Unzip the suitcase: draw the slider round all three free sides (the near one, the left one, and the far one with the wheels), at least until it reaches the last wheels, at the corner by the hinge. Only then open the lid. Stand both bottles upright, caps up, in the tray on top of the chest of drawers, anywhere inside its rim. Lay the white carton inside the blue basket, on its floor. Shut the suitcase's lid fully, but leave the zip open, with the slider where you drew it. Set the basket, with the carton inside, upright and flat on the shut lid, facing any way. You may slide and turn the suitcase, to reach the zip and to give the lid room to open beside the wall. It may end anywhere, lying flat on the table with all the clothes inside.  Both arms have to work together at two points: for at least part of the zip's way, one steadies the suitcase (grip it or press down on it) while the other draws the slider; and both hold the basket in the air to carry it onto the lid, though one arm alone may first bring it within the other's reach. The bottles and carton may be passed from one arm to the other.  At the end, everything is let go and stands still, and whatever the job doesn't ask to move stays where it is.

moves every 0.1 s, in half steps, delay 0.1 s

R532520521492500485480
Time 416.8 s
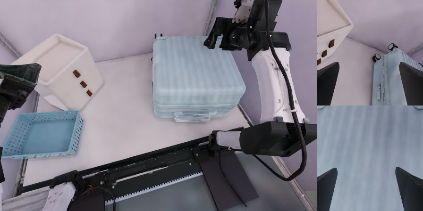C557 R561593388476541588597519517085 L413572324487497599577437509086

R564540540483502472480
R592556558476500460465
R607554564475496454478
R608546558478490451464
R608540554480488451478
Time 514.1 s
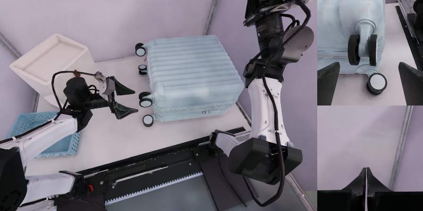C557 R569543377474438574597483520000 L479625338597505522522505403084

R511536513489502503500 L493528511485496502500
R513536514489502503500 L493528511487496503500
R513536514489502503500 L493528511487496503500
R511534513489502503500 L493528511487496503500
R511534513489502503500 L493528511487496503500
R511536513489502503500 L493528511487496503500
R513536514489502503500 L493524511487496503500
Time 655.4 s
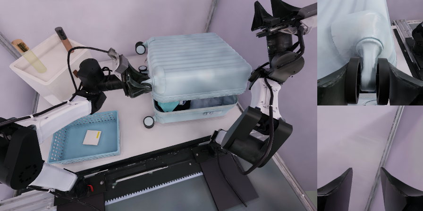C557 R582549374470430564595470511040 L494612347599498516516502401045

R503452480520506503500 L489562478503492511490
R503452480518506503500 L488548484504492509490
R503452480520506503500 L486540490500490508490
R503452480520506503500 L484540489495490509490
R457470482506494516500 L484544491491490510490
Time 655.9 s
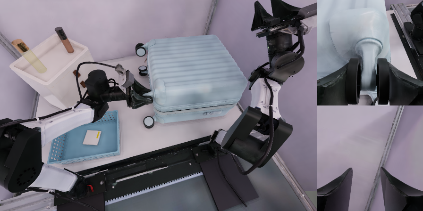C557 R582549374470430564595470511040 L495624342599505515514503401044

R413488485495480528500 L482548491487490509490
R374506482480470536500 L479550492481490509490
R375522487469470539500 L477556492477488510490
R394540502454476539500 L477548494477488508490
R401560521442480536500 L476544496479490507490
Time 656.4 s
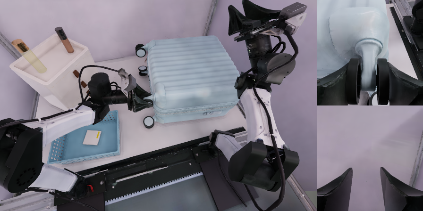C557 R558550368461431562591482536040 L495629341599508515515501401044

R403574528434484530500 L478538498481490507540
R401582527430488522500 L478534498484490506540
R404578517430492512500 L478534498484490506539
R405566505434496507500 L481524493489494503506
R408548494440500500500 L462506488496498501500
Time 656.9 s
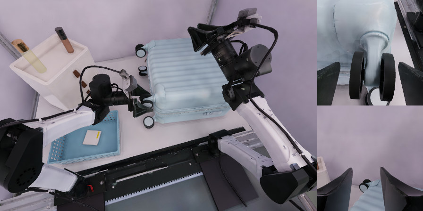C557 R531566367450457575579513560040 L494632342597512519519496402083

R407542491443502497500 L438492483501500498500
R406546489444506493500 L419480478505502495500
R407548485446510492500 L413464470510506492500
R407542477451514489500 L399474454505498497494
R406536470456518488500 L383496441493490504494
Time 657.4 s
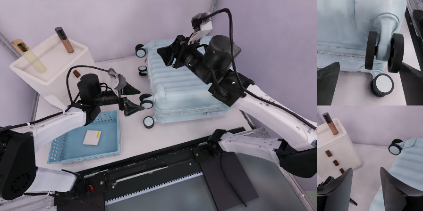C557 R505582362437495578574528561040 L482630344596512525526497403084

R409526467462524488500 L368518431481478507489
R410520465468530489500 L364528430477470508493
R410526465476534489500 L367542426473466507489
R412532464481538487500 L369550427471462507493
R416540465487540488505 L373552426470458504488
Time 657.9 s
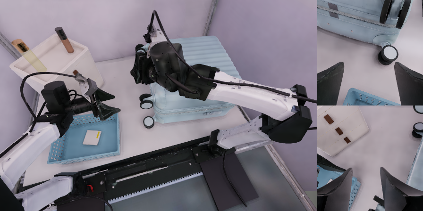C557 R481598351442528576581527552040 L455629337586519547549494413069

R416540465492542490505 L375550425472454503492
R423548469498542491500 L381552420473448501488
R425556469502542492500 L384552417475444499493
R435566472506542493500 L388554416475440501489
R438572475510542494500 L391556414477438502493
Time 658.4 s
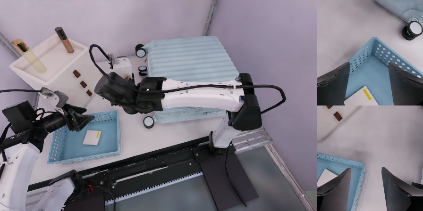C557 R462618340459546579591514538044 L427634327560529574579489440053

R448578478513540497500 L395552415477436502493
R451582481517538498500 L398550416479436502500
R464588488520534501500 L401542415478436504500
R469590494522530504500 L401534413479438507500
R481546501522522510500 L409546415481444509500
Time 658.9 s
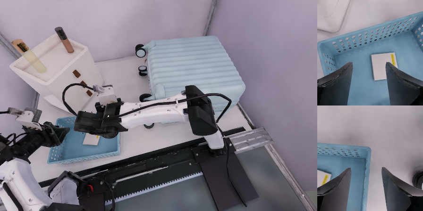C557 R453645334480552583597500523044 L402640313517542589599491486046

R481500507521516514500 L416554419485450510500
R480458511521510520500 L452542448492470508500
R482444512521508520500 L485532473497488503500
R480446511520506518500 L510520494
R481446509520506518500 L514512502
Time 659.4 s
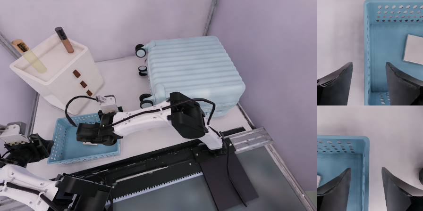C557 R453654333486551585598498518044 L387646301488550586599498515046

R481446509521506516500 L516510502503504497500
R481446509519506515500 L516510502504504495500
R481446509519504515500 L516510502504504495500
R481448509519504515500 L516510502505504495500
R481448509519504515500 L515508504505504495500
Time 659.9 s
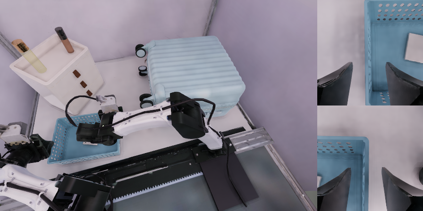C557 R453654333486551585598498517044 L387646301488551585599499515046

R481448509519504515500 L515508504505504495500
R481448509519504515500 L515508504506504493500
R481448509519504515500 L515508504506504493500
R481448509519504515500 L515508504506504493500
R481450509519504515500 L515508504506504493500
R483456508517504515500 L515508504506502493500
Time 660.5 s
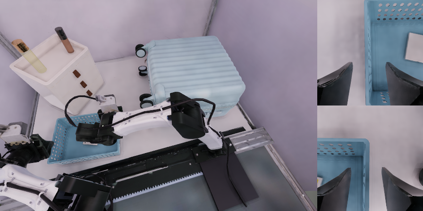C557 R453652333486549586599499517044 L387646301488551585599499514046

R490468508511504511500 L515508504506502493500
R494478509509504506500 L515508504506502493500
R494480507509504506500 L514506504505502495500
R496480507509502506500 L514504504505502495500
R500486508507502504500 L513504506505502495500
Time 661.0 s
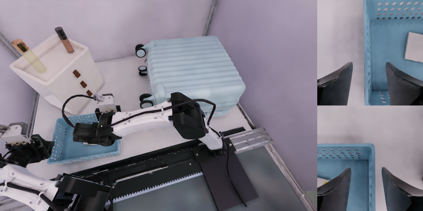C557 R451649333484546588599503516044 L387646301488551585599499514046

R500490506508502502500 L513504506505502495500
R502490507506502502500 L514504504505502495500
R502490507506502502500 L514506504505502495500
R502490507506502502500 L514506504505502495500
R502490507506502502500 L513506506505502495500
R502490507506502502500 L513506506505502495500
R502490507506502502500 L513504506505502495500
R508504510508504502500 L508520502506502493500
R510520515506504502500 L504536501509502490500
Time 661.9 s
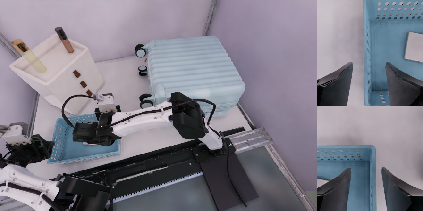C557 R451649334484545588599503516044 L388647301488551585599499514046

R513540514506504502500 L502552501509502490500
R513552514 L499556502510502492500
R507550512 L500548508513506499500
R503544511 L499536510514506504500
R501542511 L499528512515506506500
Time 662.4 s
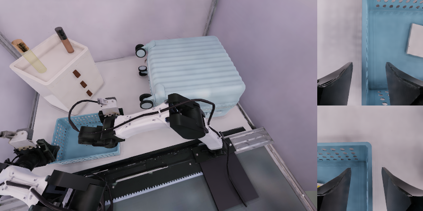C557 R452655334485542589599504515044 L388657299491554584598492516046

R503536511 L499514512514504504500
R505538512 L501510513514504504500
R508540510 L501508513514504504500
R511546511500502492500 L505514512514504502500
R511550511500502492500 L508516510513504499500
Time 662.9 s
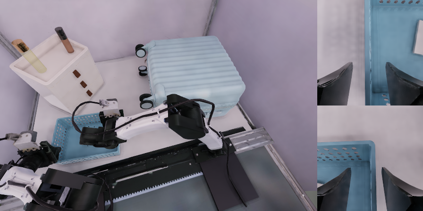C557 R451657334483542589599508515044 L387662299490553584599495515046

R511552511500502492500 L506514510513504499500
R511554511501502490500 L505510512513504499500
R511550511501502490500 L505506512512504501500
R512542509501502490500 L508504508512502501500
R514536510501502490500 L509504506509502498500
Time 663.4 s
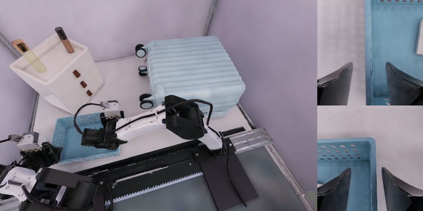C557 R451660334483542589598508515044 L387664300490551585599495514046

R514534510501502490500 L511504505509502498500
R513534512501502490460 L511504505507502496460
R514534510501502490460 L511504505507502498460
R514534510501502490467 L509504505507502498466
R512536509500502492500 L514504504507502496495
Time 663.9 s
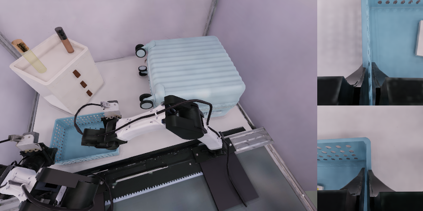C557 R451660335483541590599508515003 L386664300490551586599496514004

R512534509500502492500 L514504504507502496500
R512534509500502492500 L514504504507502498500
R512534509500502492497 L514504504507504498497
R512534509500502492497 L514504504507504498497
R512534509500502492497 L514506504507504498497
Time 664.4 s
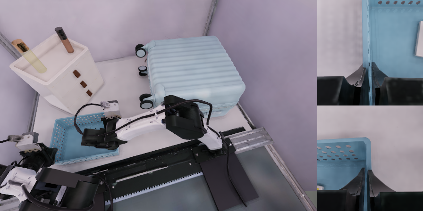C557 R451660335483541590599508515003 L386664300490551586599495515004

R512534508499500489497 L513504506507504498497
R511534505499500489497 L513504506507504498497
R514534504499500489497 L513504506506504500497
R512534503499500489497 L513504506506504500497
R512534503499500489497 L513504506506504500497
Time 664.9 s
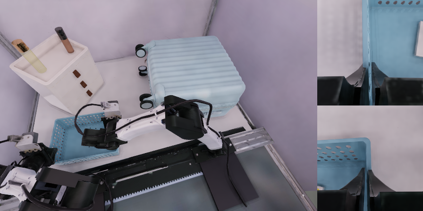C557 R451660335483540590598509515003 L386664300489551586599494516004

R514534504497500489497 L514504504507504498497
R512534503497500489497 L514506504507504498497
R512534503497500489497 L514506504507504498497
R512534503497500489497 L513504506506504500497
R512534503497500489497 L513504506506506500497
R512534503497500489497 L514504504506504500497
R507480504499500489497 L511466505508506500497
R501428504500500492497 L508426508510506501497
R501390502500500492497 L510392509508506500497
R499360502502500494497 L508362510510508503497
R506342500502500494497 L514346510510508503497
